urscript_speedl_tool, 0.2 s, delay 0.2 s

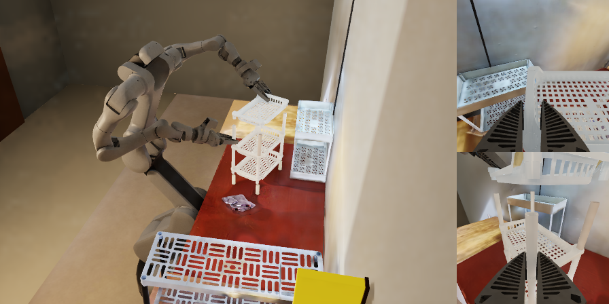R 33 1117 1741, 82 40 40, 44 0 -90, 20. L 216 967 1925, 67 60 -44, -55 1 -83, 34. Camera 1398, 0 56 83, 100 0 0

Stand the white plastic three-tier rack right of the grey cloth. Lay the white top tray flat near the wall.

speedl(in_tool([-0.004, 0.002, -0.002, 0.00, 0.00, 0.00]), a=5) # right
rq_move(255) # right
speedl(in_tool([0.002, 0.003, 0.004, 0.00, 0.00, 0.00]), a=5) # left
rq_move(255) # left
